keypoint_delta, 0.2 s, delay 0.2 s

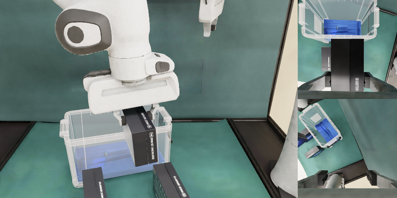R 188 153 834, 1 100 0, 37 -1 93, 78. L -29 300 543, 7 100 2, 96 -7 26, 53. Camera 563, 0 42 91, 100 0 0

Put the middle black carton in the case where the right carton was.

R500500500500500500500500500 L482483576505496501514501503
